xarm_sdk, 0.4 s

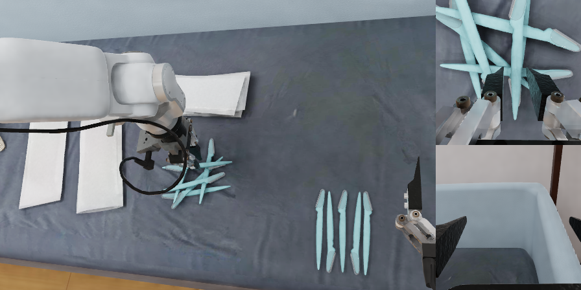R 373 -273 373, 100 3 3, 3 -100 -3, 97. L 507 171 36, 0 0 -100, 99 10 0, 22. Camera 149 -199 858, 41 34 -84, 16 -94 -30
right.set_servo_cartesian([372.8, -272.9, 373.3, -49.1, -87.5, -129.4])
right.set_gripper_position(850)
left.set_servo_cartesian([507.0, 171.5, 35.8, 179.9, -0.1, 95.8])
left.set_gripper_position(195)

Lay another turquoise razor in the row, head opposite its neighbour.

left.set_servo_cartesian([507.2, 172.9, 26.1, 180.0, 0.1, 96.3])
left.set_gripper_position(204)
